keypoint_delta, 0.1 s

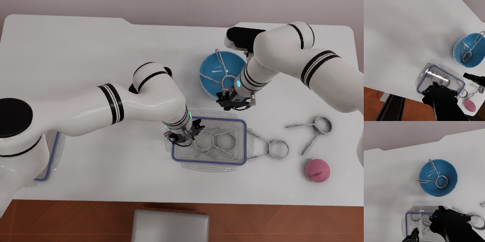R 145 750 236, -12 99 -3, 99 12 -5, 0. L 46 759 152, 23 97 -5, 87 -18 46, 0. Camera 846, 3 97 25, 100 -3 0

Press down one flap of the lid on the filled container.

R501500500499500498499500498 L499500501500500500500500500
